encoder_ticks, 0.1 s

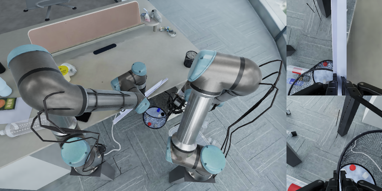R joints 76 -61 131 -133 -73 19, 362 -178 646, -33 38 -86, 61 78 11, 8. L joints 39 -81 126 -135 -90 -5, 382 42 788, 0 -1 -100, 72 70 -1, 9. Camera -154 11 1708, 53 1 -85, 5 -100 2
2914,1351,3533,531,1214,2262,8,2493,1131,3480,507,1020,1991,9

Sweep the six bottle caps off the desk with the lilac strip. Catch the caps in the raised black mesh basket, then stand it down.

2969,1491,3593,318,1238,2314,0,2599,1164,3432,522,1021,2164,0
